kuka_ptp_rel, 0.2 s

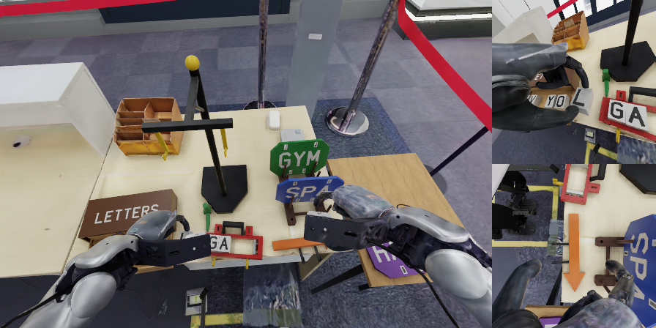R joints -27 -38 38 -103 16 27 22, 395 -198 170, 0 32 -95, 100 6 2, 77, tips 72 59 132, 64 161 132, 38 110 68, 21 117 74, -1 120 70. L joints -19 11 -31 -92 -40 -36 24, 390 130 96, -8 -30 -95, -100 3 7, 33, tips 54 -107 132, 45 -158 139, 17 -115 74, -1 -124 83, -22 -128 77. Camera 227 -36 638, 58 0 -82, -4 -100 -3

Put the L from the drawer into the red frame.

R: GRIP(78.2)
L: PTP_REL {A1 -0.06, A2 -2.83, A3 0.63, A4 1.18, A5 -2.38, A6 -1.37, A7 -0.44}
L: GRIP(0.0)
